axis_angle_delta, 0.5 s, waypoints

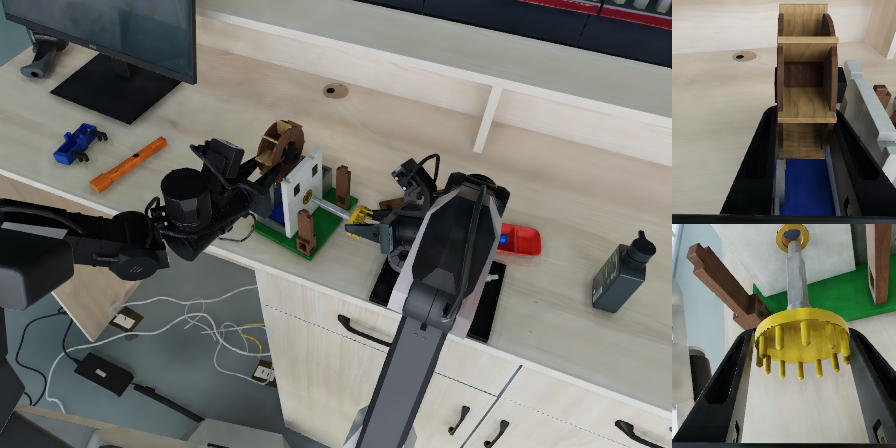R 381 -274 69, 24 91 -33, 86 -36 -37, 54. L 403 -119 142, 94 -35 -2, -35 -94 -1, 29. Camera -140 -330 704, 62 11 -78, 20 -98 2

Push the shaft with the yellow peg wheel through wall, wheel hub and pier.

right position: 0.0 0.0 0.0; gripper: 4.2
left position: -0.5 -0.7 -3.6; rotation: 0.05 0.71 -0.70 0.5; gripper: 1.7
